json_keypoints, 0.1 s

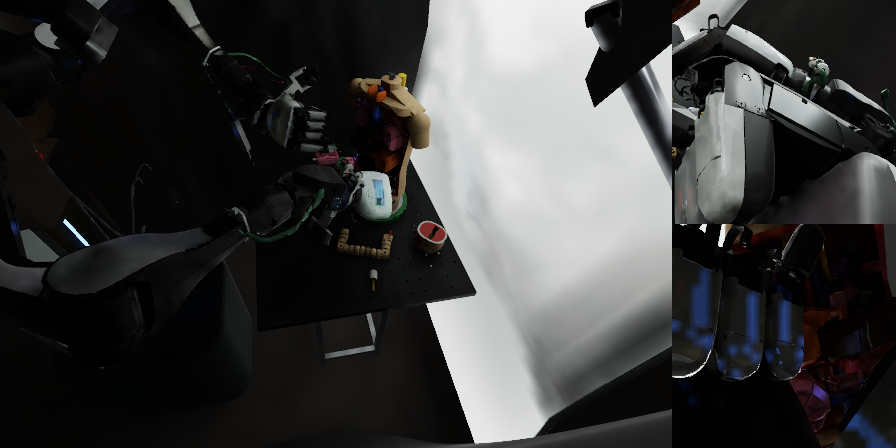R 491 -44 113, 4 98 -18, -96 8 26, 51, tips 50 118 76, 54 43 81, 28 80 14, 41 79 -2, 54 79 -14. L 472 44 168, 49 -37 -79, 4 -89 45, 13, tips 39 -93 72, 38 -53 73, 23 -73 15, 37 -72 0, 52 -72 -12. Camera 352 -564 630, 14 64 -76, 97 -23 -2
{"right": {"points": [486.9, -161.7, 133.8, 525.5, -46.6, 103.3, 457.0, -40.7, 121.9], "thumb": [49.7, 117.7, 76.2], "index": [53.8, 42.6, 81.0], "middle": [27.6, 80.0, 14.3], "ring": [40.7, 78.9, -1.8], "little": [54.1, 78.8, -14.1]}, "left": {"points": [413.9, 88.7, 262.7, 472.9, 29.4, 175.1, 471.5, 58.9, 160.4], "thumb": [39.1, -92.7, 71.7], "index": [38.4, -53.0, 73.4], "middle": [23.3, -72.7, 15.0], "ring": [37.4, -72.3, 0.4], "little": [52.5, -72.2, -12.1]}}

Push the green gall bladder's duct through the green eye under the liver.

{"right": {"points": [486.9, -161.6, 133.9, 528.5, -46.8, 102.6, 454.0, -40.4, 122.8], "thumb": [49.8, 117.3, 76.1], "index": [53.8, 43.0, 81.0]}, "left": {"points": [419.6, 88.0, 261.7, 478.7, 34.7, 171.3, 477.9, 52.6, 162.4], "index": [38.4, -53.0, 73.5]}}
